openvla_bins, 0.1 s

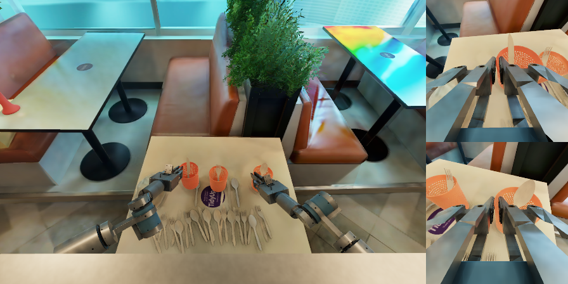R 189 153 927, -22 -19 96, 96 -24 17, 8. L -150 121 909, 15 -13 98, 99 9 -14, 6. Base. Camera 916, 0 -66 -75

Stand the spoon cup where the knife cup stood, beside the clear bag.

141 118 132 128 128 128 14 139 141 117 128 138 142 8 128 128 128
